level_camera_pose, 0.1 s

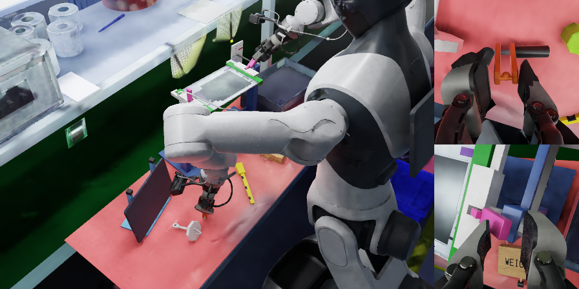R 145 801 1289, -67 74 7, 45 33 83, 27. L -37 1074 818, -17 98 4, 20 0 98, 21. Camera 1140, 0 69 72, 100 0 0
R536700572433574507545533583027 L491769455483598504520500598021

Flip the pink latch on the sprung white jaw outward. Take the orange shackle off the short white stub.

R537701572433574507545533583026 L490771454483598504519500598005
